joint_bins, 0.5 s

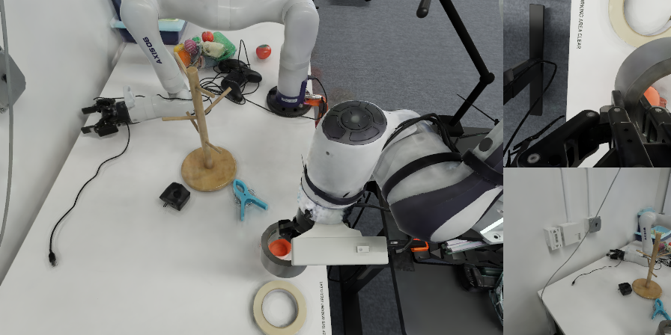R joints 20 6 0 -152 2 159 103, 406 150 152, 1 2 -100, 99 10 1, 15. Camera 498 408 752, 5 -59 -80, -100 -8 0

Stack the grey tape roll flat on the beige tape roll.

154 153 126 151 92 123 168 0
